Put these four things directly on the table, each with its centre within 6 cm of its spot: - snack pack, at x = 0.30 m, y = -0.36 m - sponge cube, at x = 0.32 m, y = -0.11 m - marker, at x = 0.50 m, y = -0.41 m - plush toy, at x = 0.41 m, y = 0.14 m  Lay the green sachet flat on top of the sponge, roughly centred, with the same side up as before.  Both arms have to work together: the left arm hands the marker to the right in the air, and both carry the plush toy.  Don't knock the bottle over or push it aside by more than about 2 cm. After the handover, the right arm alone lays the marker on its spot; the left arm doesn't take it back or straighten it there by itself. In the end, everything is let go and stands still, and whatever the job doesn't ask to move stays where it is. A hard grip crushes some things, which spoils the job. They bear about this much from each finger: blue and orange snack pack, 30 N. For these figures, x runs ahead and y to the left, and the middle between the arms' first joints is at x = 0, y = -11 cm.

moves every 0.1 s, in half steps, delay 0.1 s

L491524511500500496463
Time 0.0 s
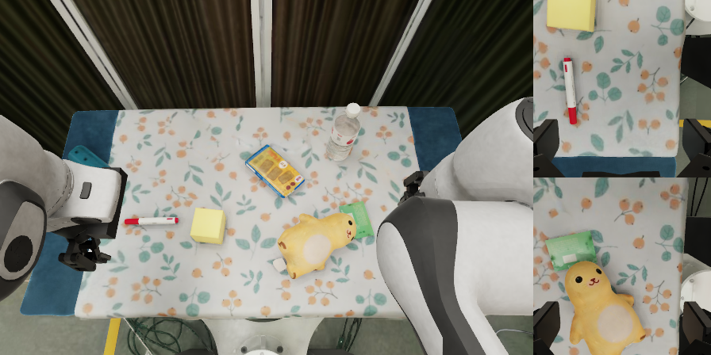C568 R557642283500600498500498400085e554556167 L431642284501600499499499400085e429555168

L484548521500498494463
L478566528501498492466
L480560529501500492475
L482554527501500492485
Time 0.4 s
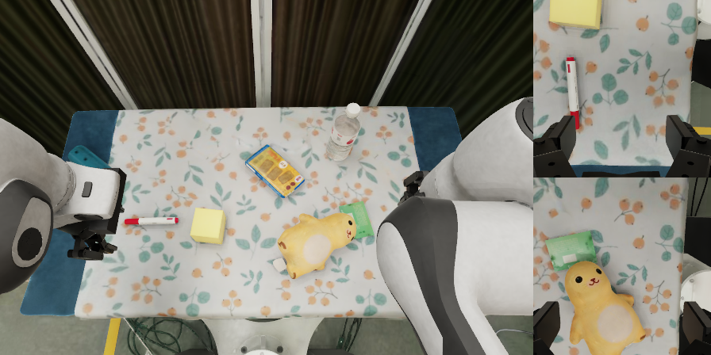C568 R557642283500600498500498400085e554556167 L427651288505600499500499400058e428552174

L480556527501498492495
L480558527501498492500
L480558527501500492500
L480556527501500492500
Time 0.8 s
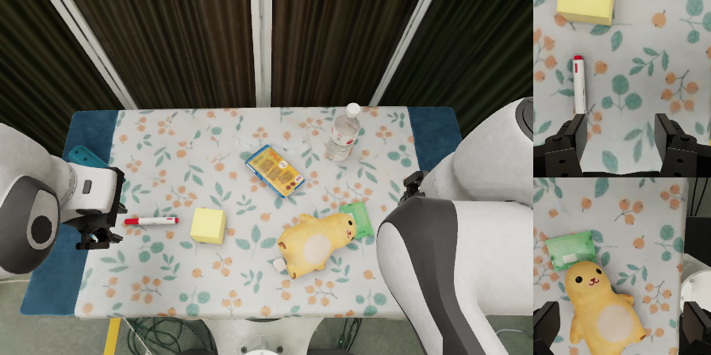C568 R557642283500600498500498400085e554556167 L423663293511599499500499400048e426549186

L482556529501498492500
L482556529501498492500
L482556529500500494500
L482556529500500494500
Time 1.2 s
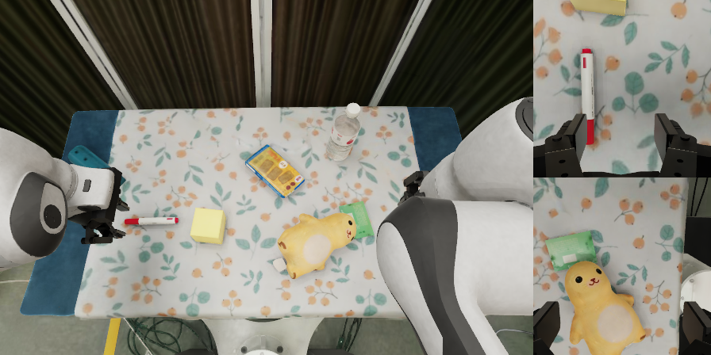C568 R557642283500600498500498400085e554556167 L419675298516599499501499400048e425548201

L482556529501498492500
L480558529503498492500
L480558529503500492500
L491534517
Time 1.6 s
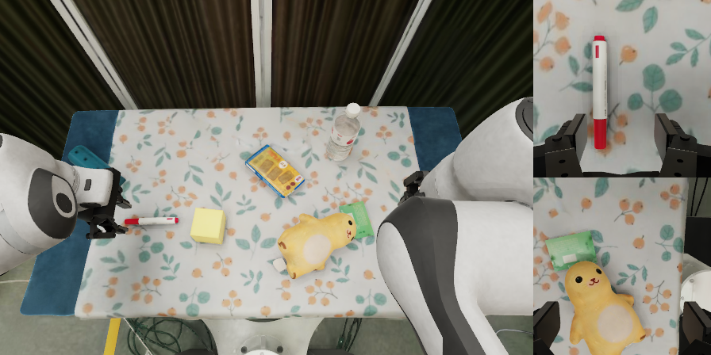C568 R557642283500600498500498400085e554556167 L415687303521598500502500400048e425549216

L493528517500500496500
L491526517500498496500
L487538517
L491526511
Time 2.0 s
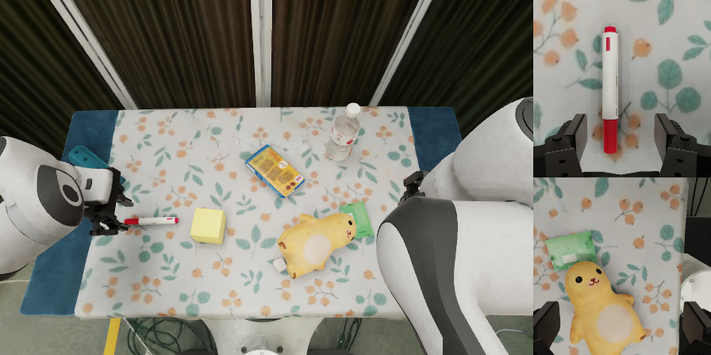C568 R557642283500600498500498400085e554556167 L413694306523597500503500400048e425551226

L499514508502500496500
L502514504
L498522504
L497520508
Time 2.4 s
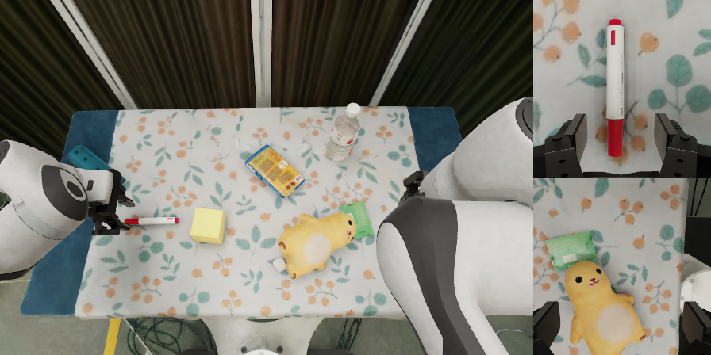C568 R557642283500600498500498400085e554556167 L412698307525597501503500400048e425553231

L499514508
L500514504
L500516504500500498500
L500514504
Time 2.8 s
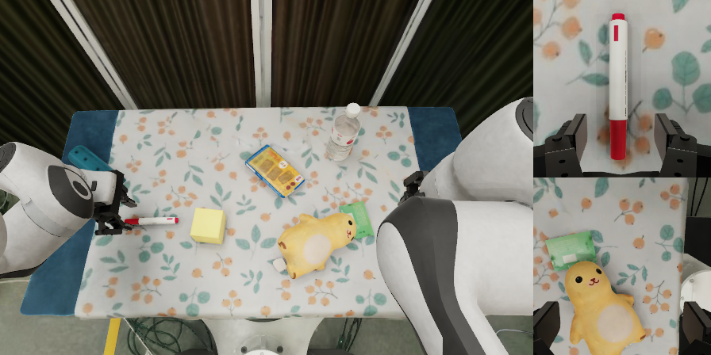C568 R557642283500600498500498400085e554556167 L412701308525597501503500400048e425554234

L498506504
hold
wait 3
L502506502
L504512502
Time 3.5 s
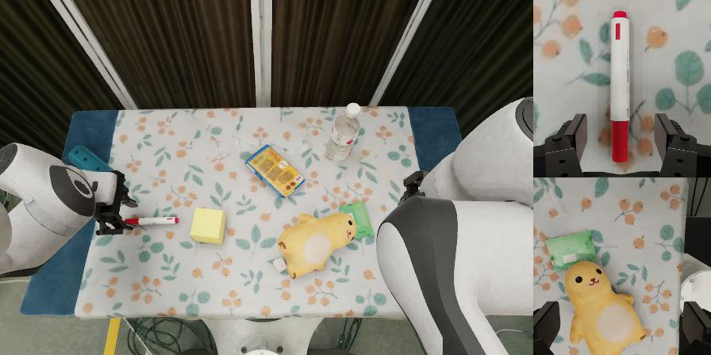C568 R557642283500600498500498400085e554556167 L412702309526597501503500400048e425555236

L504518502
L502514502
L500510502
L502510502
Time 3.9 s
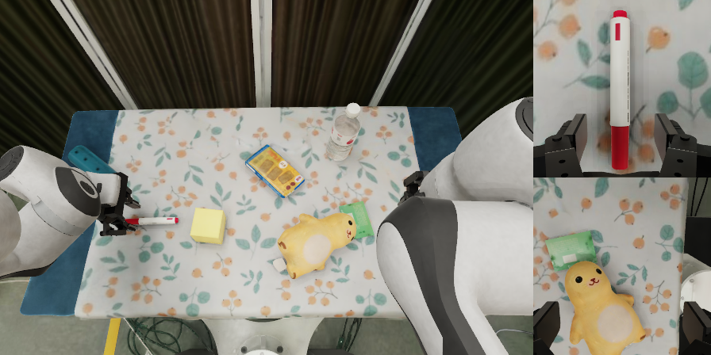C568 R557642283500600498500498400085e554556167 L413705309526597501503500400048e425556238

L502516500500498500500
L502514502
L502512502
L502512502
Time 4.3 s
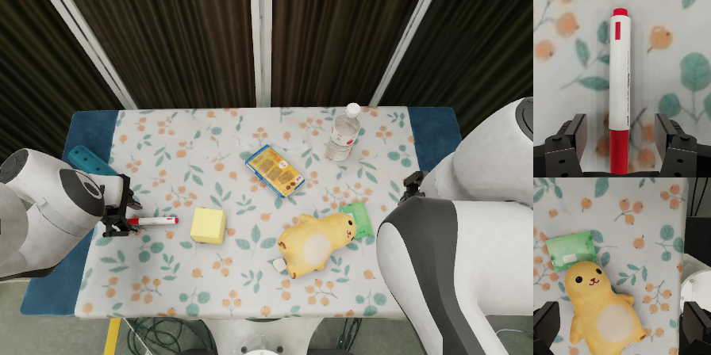C568 R557642283500600498500498400085e554556167 L413707309526597501504500400048e426557240

L504516500
L502512502
L502510502
L502512502
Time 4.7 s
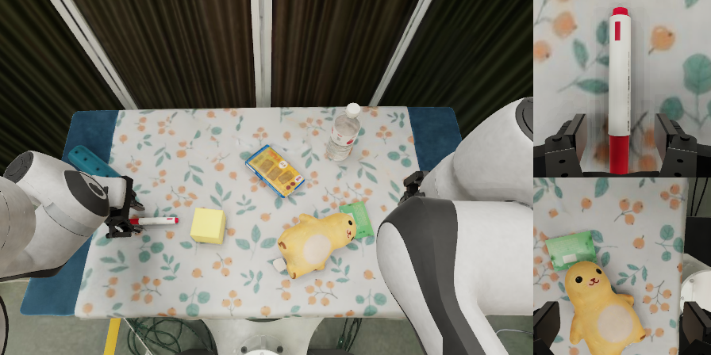C568 R557642283500600498500498400085e554556167 L414709309526597501504500400048e426558242

L504518500
L502514502
L502510504
L502510502
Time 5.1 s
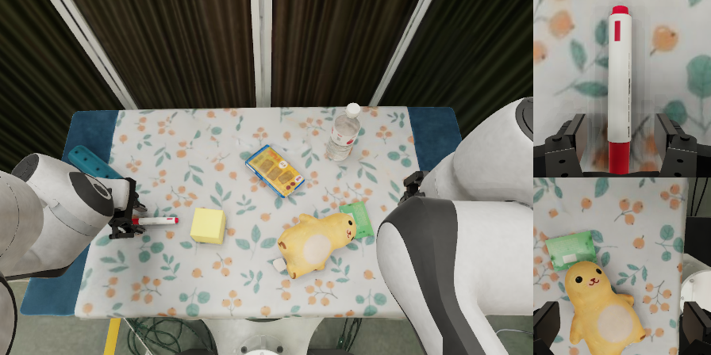C568 R557642283500600498500498400085e554556167 L415712309526597501504500400048e426559244

L504516500
L502514502
L500506502
hold
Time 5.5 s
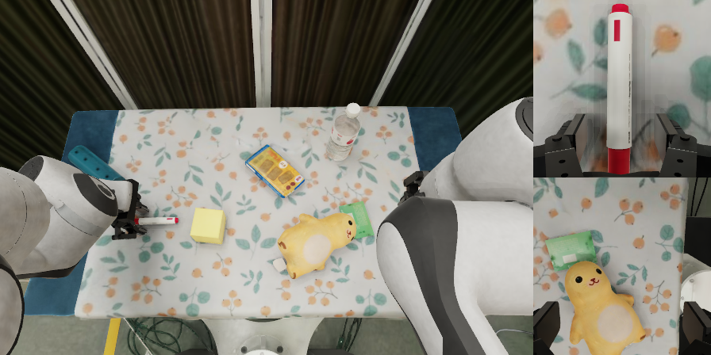C568 R557642283500600498500498400085e554556167 L415714309526597501504500400048e426560246

hold
hold
R485508509500500502465 L500500500500500500460
R473516516500500506465 L500500500500500500460
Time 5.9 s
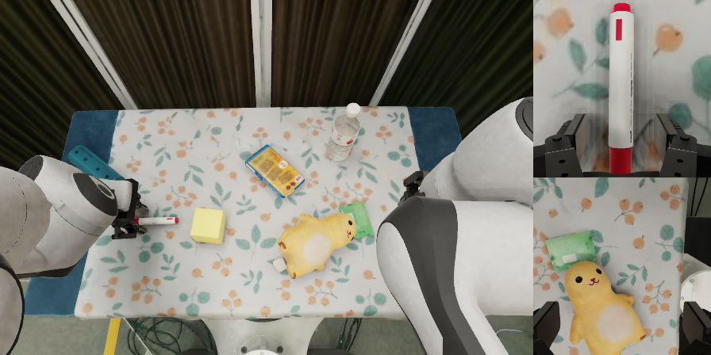C568 R556642283500600498500498400083e554555167 L415714309526597501504500400047e426561246

R462524521499500508468 L500500500500500500460
R466522521499500508477 L500498500500500500465
R466518521502500506485 L500498500500500500475
R466518521502500506494 L500498500500500500484
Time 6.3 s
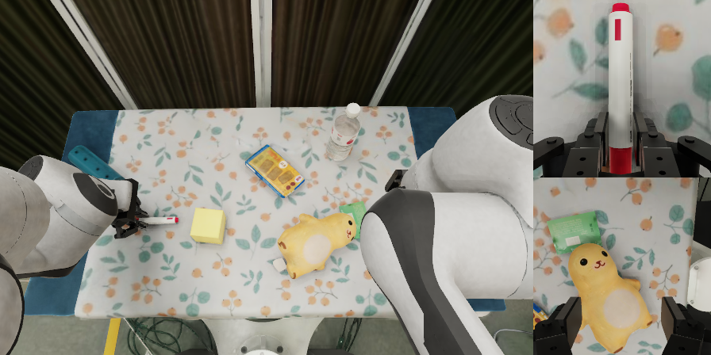C568 R550647287495600498500498400053e555553172 L415714309526597501504500400017e426560246

R466520521500502506500 L500472500500500500484
R466520521499502508500 L500446500500500500484
R466520523499500508500 L510428499
R464520521501500508500 L518434497
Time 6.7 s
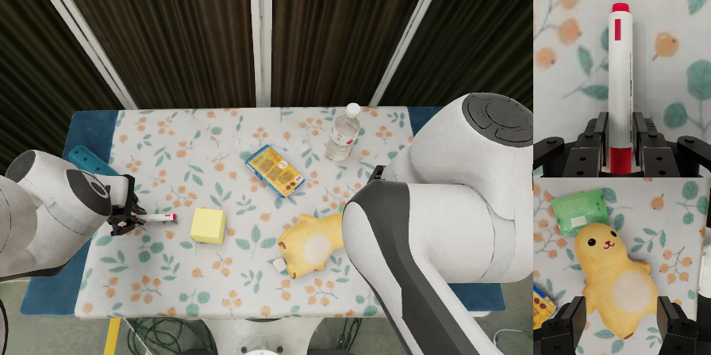C568 R543651291490599498500498400050e556551178 L416707309526597502504501400017e426557240

R466520521502500506500 L530446498
R466518521502500506500 L536448501
R466520521499500508500 L542450499
R466520523499500508500 L544452501
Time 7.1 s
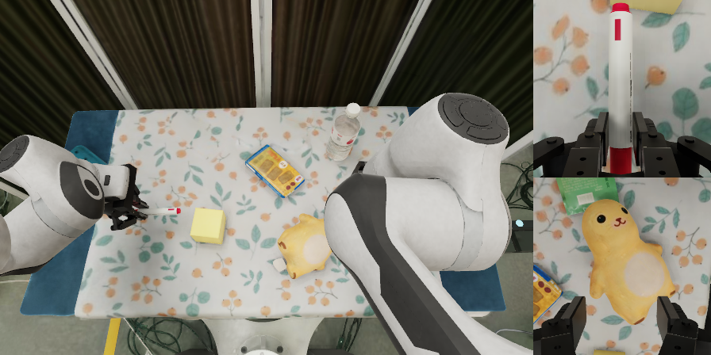C568 R536655295485599499500499400050e556549185 L422695310526597502504501400017e427552229

R466520521499500508500 L548458502498502500490
R466520521499500508500 L552464502
R466520521499500508500 L558472502
R466520523502500506500 L562476505
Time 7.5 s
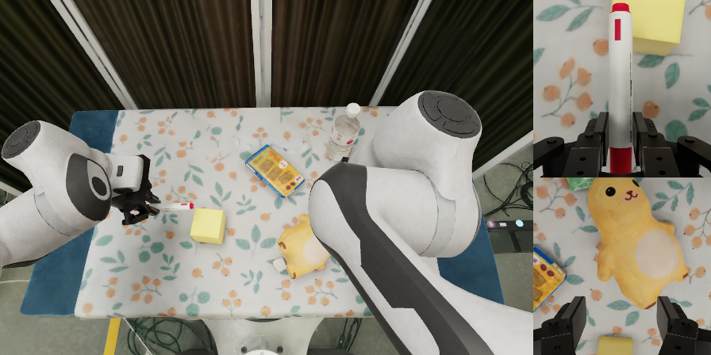C568 R529659299480598498500498400050e556548192 L433686310527596501503500400017e428550221

R466520521502500506500 L562482503
R464520521501500508500 L562486503
R466520521499500508500 L564490503
R466520523499500508500 L566494505500502502490
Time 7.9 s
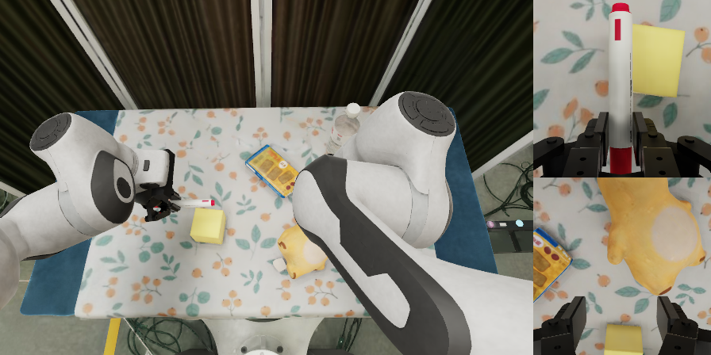C568 R522663303475597499500499400050e554548200 L446683310526596500503500400017e430549219

R466520521499498508500 L566496507
R466520523501498508500 L564500507
R466520523502500506500 L564502507
R466520521502500506500 L566502507
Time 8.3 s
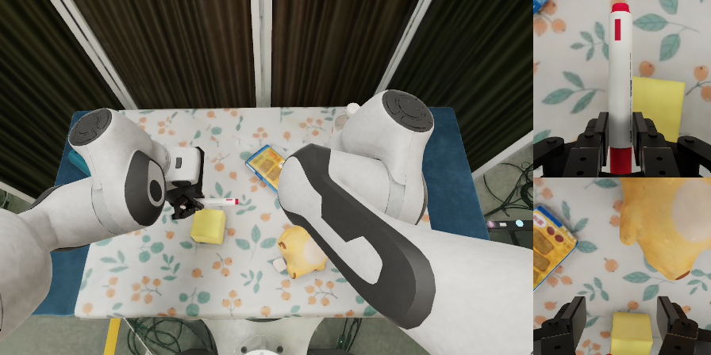C568 R515667307470595499501499400050e553548208 L460682311526597500501499400017e432549219

R466522520499500508500 L568502507
R468524522499500508500 L566502507
R470526520500500506500 L566502507
R471528514502500504500 L562500509500500500490
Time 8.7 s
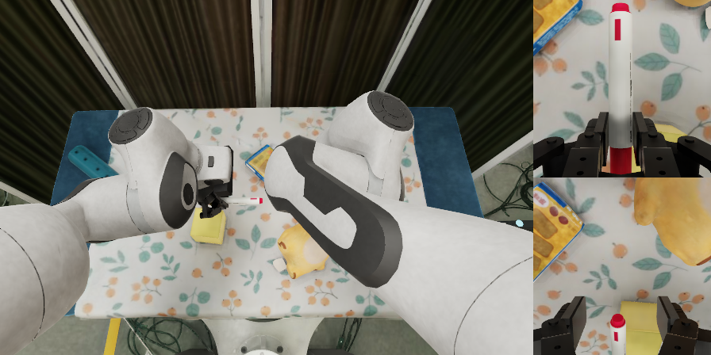C568 R508672311466594499501499400050e550548215 L474682312526597500501499400017e436550222

R481518509 L540500507
R490518505 L532502506
R492518503 L528502504
R490522503 L538500503502502500490
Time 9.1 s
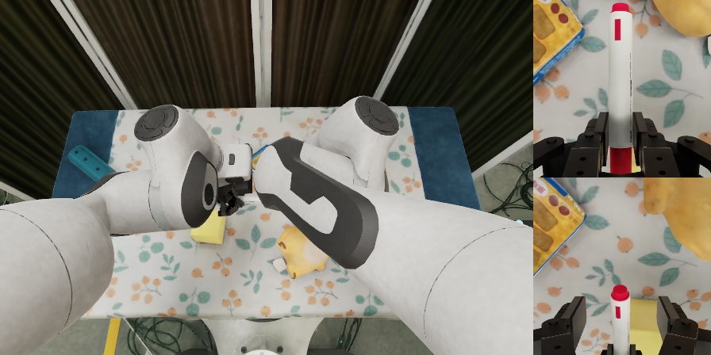C568 R505676312465594499501500400050e548549219 L482682313526597500501499400017e438551224

R490518505 L530500504
R494508504 L514502505
R496510504 L504502504
R496514502
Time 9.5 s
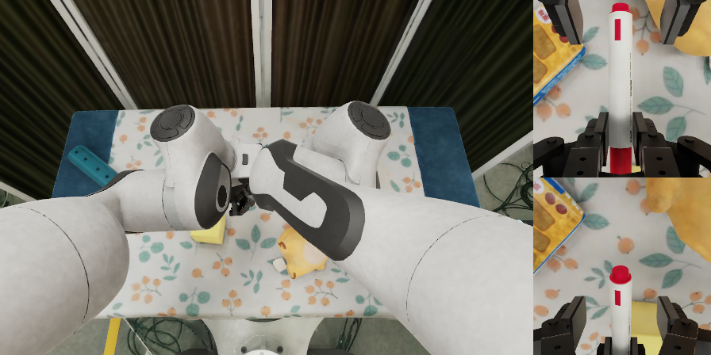C568 R503679313465593499501500400050e547550222 L487682313526597500500500400017e439551225

R494518502
R492516501
R492514503
R494512504
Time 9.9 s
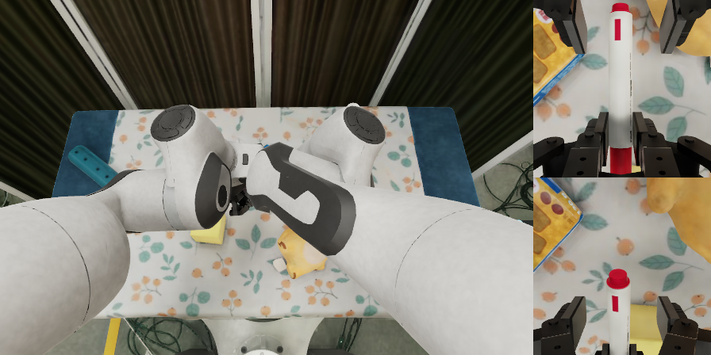C568 R502682312465594499501500400050e546551224 L487682313526597500500500400017e439551225

R498508504
hold
hold
hold
R500502502500500502460
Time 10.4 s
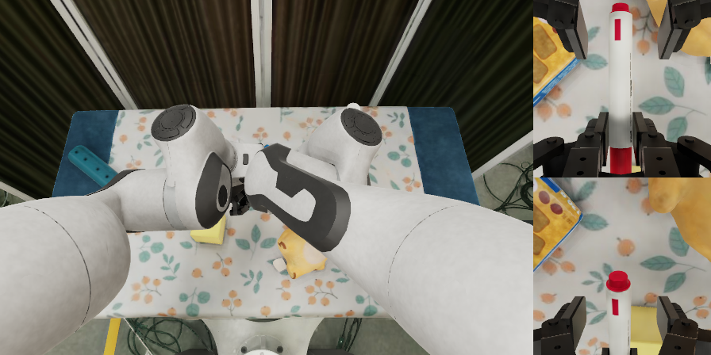C568 R502683313465594499501500400050e546551225 L487682313526597500500500400017e439552225

R500502502500500502460
R500502500500500500460
R500500500500500500461
R500500500500500500470
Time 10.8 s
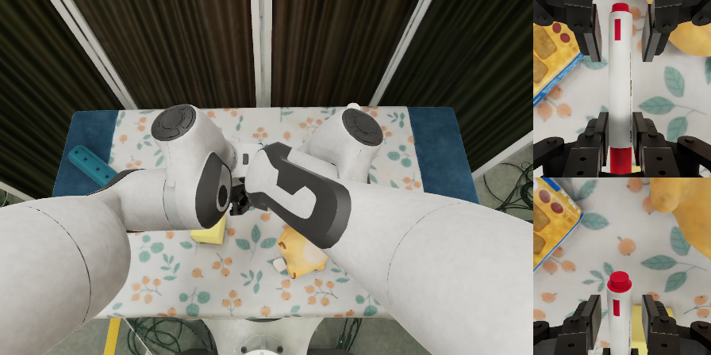C568 R502683313464593499501500400025e546551226 L487682313526597500500500400017e439552225

R500500500500500500479
R500500498498500500483
R500500498498500500483
R500500498498500500483 L500500500500500500540
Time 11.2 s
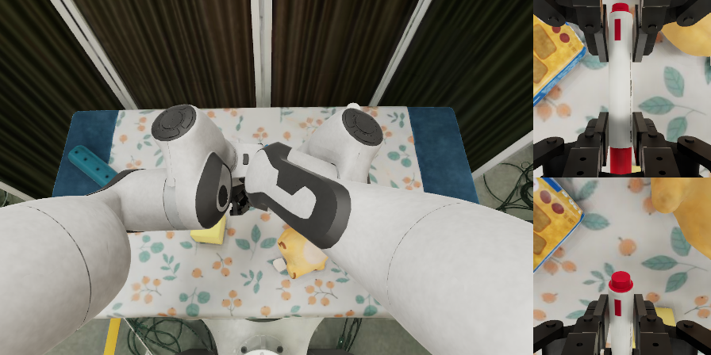C568 R502683313464593499501500400017e546551226 L487682313526597500500500400017e439552225

R500498498 L500498500500500500540
L498486500500500500540
R502498502 L494476498500500500540
R530500504 L488468495498500500540
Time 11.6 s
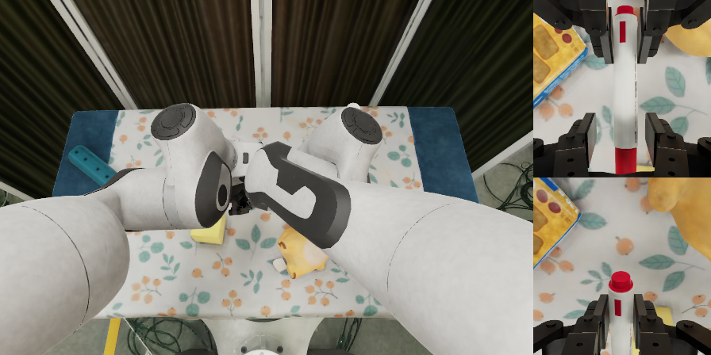C568 R501683313464593498501499400017e546551226 L487681314526597501501501400040e439551225

R560504505 L484470495498500500540
R578510508 L477486492500502504531
R569514509 L473496488499504508522
R559518513 L471510484499504508513
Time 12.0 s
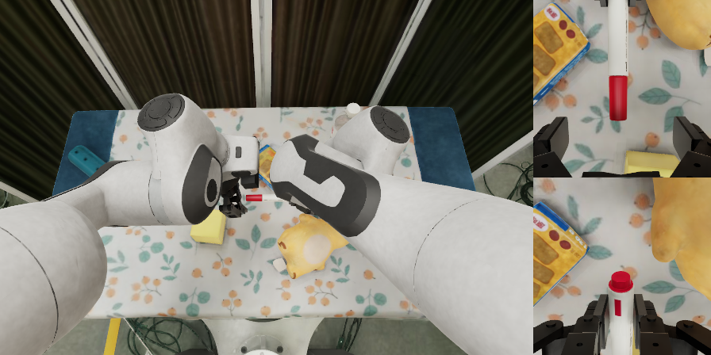C568 R513684314464593499500499400017e548551226 L483676313524597500500500400077e437550221

R561522515 L473512488500504506500
R565522519 L473516488500504506500
R563520519 L473516488501504508500
R561522519 L475516490501504508500
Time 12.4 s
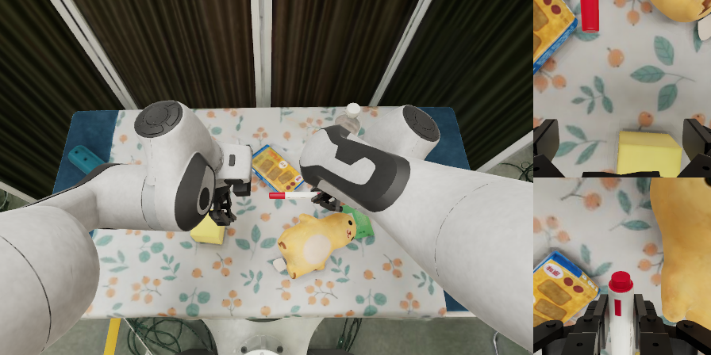C568 R527689317464593499500499400017e550552230 L478679311519598499497500400085e436550220

R561522517 L475518488501502508500
R563520519 L475518488500502506500
R563520519 L475518490500504506500
R563520519 L473518490499504508500
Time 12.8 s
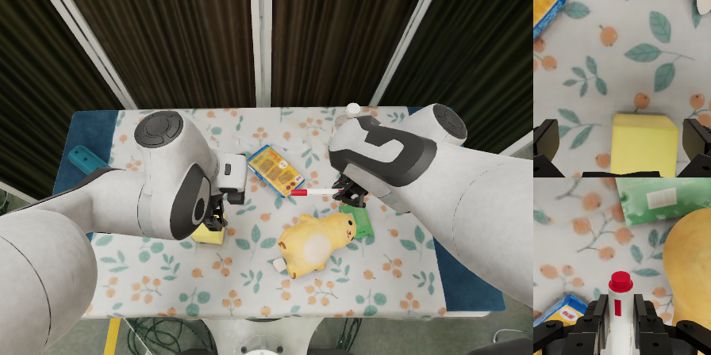C568 R540693321464593499500499400017e553555236 L473682309514599500494500400085e436550220

R563522517 L473518490501504508500
R563520517 L475518488501504508500
R563520519 L475518488500504506500
R563522519 L475518490500502506500
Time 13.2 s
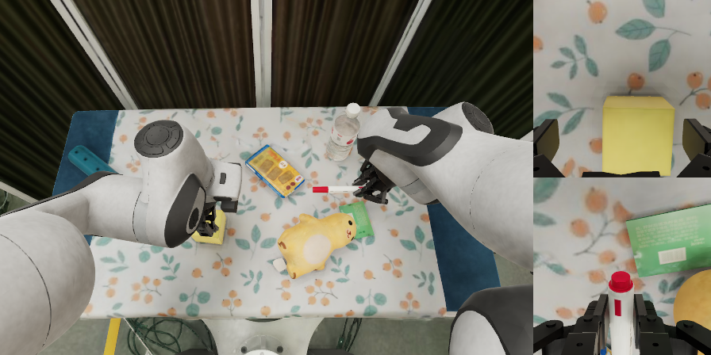C568 R554697324464593499500499400017e556558242 L468686307509600500491500400085e436550221

R563522519 L475518492500502506500
R563522517 L475520490502504506500
R563520517 L477520490502504506500
R537512511 L485512493
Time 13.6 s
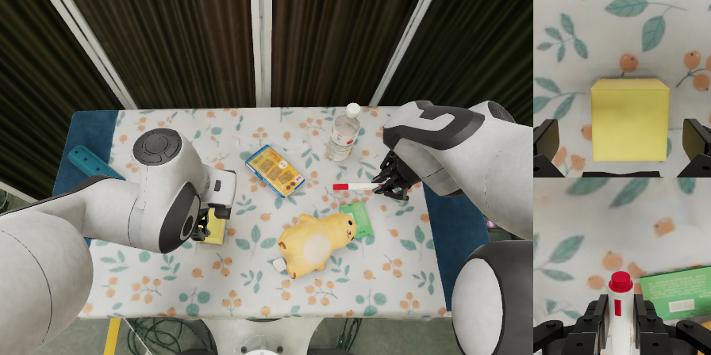C568 R568701327464593499500499400017e559561248 L463690305505600500489500401085e435550222

R527518510 L488512495500500504500
R523524510 L486512495500502504500
R533532511 L485516493500502506500
R519518508 L490510495
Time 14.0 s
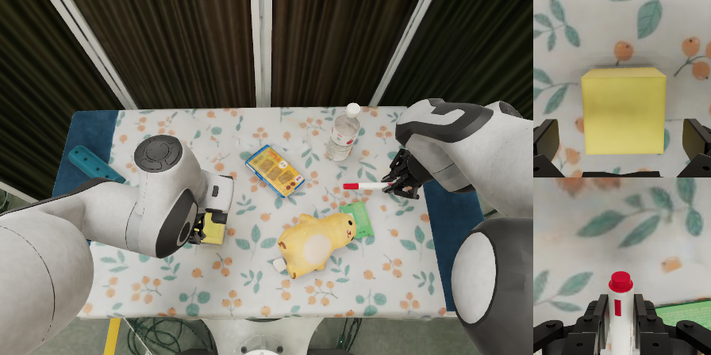C568 R575706329464593498501498400017e562565252 L460692304502600500488500401085e435550223

R502514504 L496506498
R494518502 L498508498
R500524502 L498512498
R502520504 L498510498
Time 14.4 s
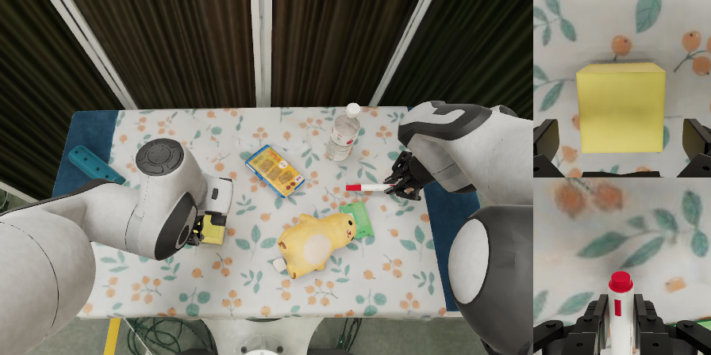C568 R576709329464593498501498400017e563567255 L459694304501600500488500401085e436551224

R500514506 L498508498
R498516502 L498506498
R500518502 L496508498
R500516504 L496508498
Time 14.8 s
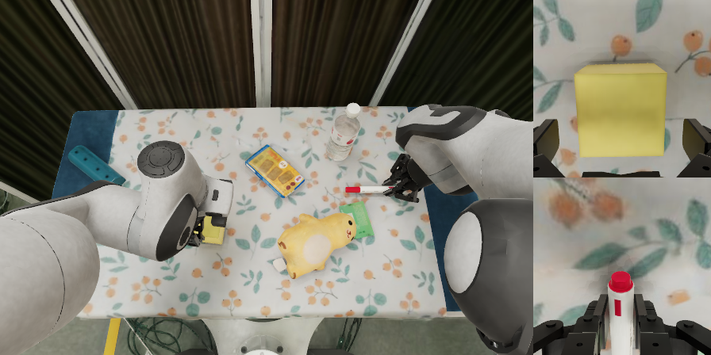C568 R576713329464593498501498400017e563569257 L459695304501600500488500401085e436551225

R500508504 L498504498
R500504502
hold
hold
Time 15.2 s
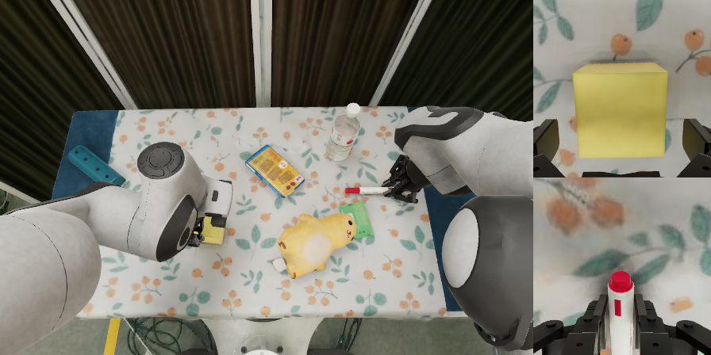C568 R577714329464593498501498400017e564570258 L459696304501600500488500401085e436551226

hold
hold
hold
hold
R500500500500500500540 L500506500
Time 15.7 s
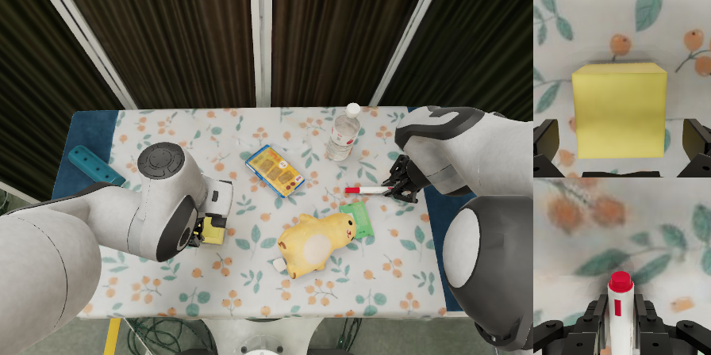C568 R576714330464593499501499400017e564570258 L459696304500600500488500401085e436551226

R500500500500500500540 L500512500
R500500500500500500540 L502516502500498500500
R500500500500500500540 L504514502
R502494500500500500540 L504512502
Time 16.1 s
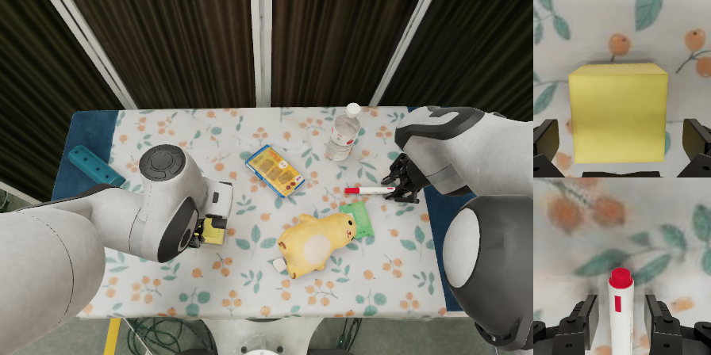C568 R576714330464593499501499400037e564570258 L459698303500600500488500401085e437552228

R504490500500500500540 L502514502
R504484500500500500535 L502516502500498500500
R504486498500500500527 L502514504
R504488496500500500519 L502512504
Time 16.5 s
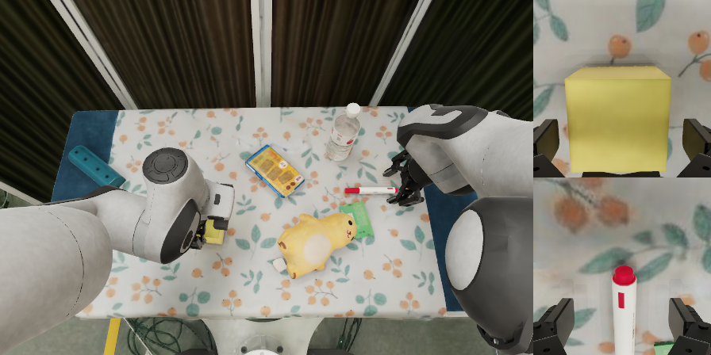C568 R577712330464593499501500400070e564569257 L459701303500600500489500401085e437553230

R504488494498500500510 L502514502
R506484496 L500516502
R504486496 L502512502
R504486498 L502512502
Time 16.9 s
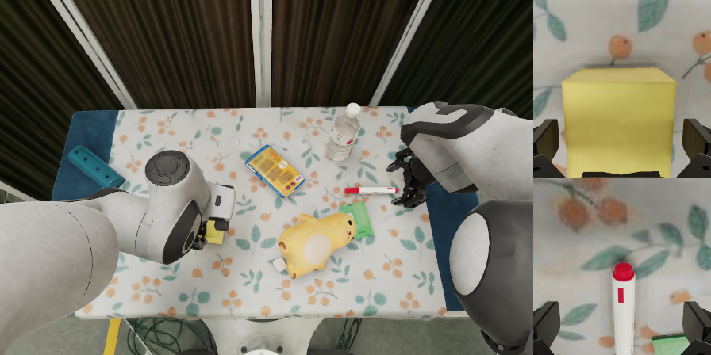C568 R578710330464593499501499400085e564568256 L459703303500600500489500401085e438554232

R504488496 L502514502
R506484496 L500518502
R504486496 L502514502
R504486496 L502512502
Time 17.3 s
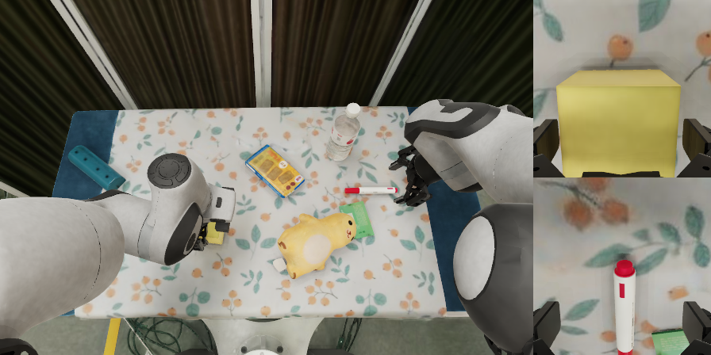C568 R579708330464593499501500400084e564567255 L459706303500600500489500401085e439555235

R504486496 L502512502
R506484496 L500516502
R504488496 L500514502
R502494496 L502508504
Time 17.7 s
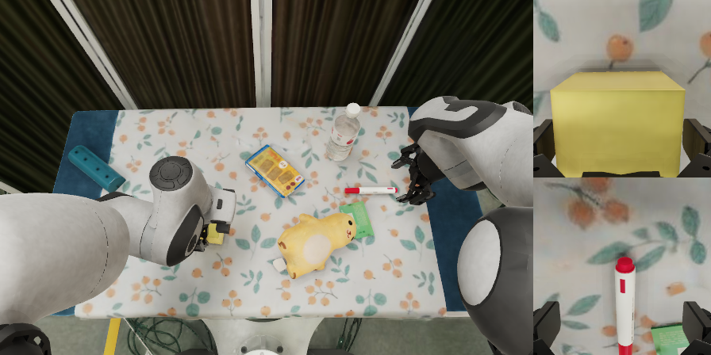C568 R580706330464593499501500400084e564566253 L459708303500600500489500401085e439556237

R500498496 L502502504
R500498496
R500498496
R500498498
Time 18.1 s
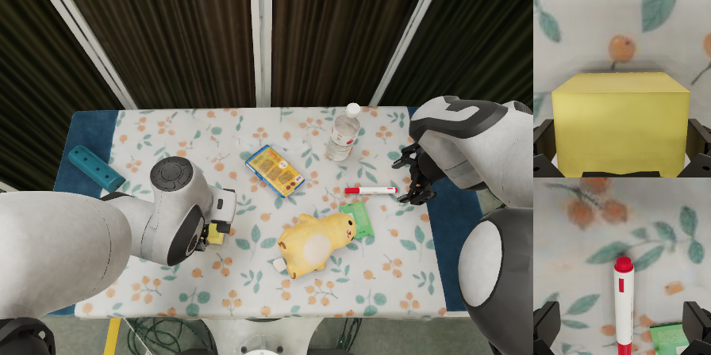C568 R580705330464593499501499400084e564566253 L459709304501600500489500401085e439556238

R500498498
hold
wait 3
R489494489500494506500 L500500500500500500460
R477490480497488514500 L500498500500500500460
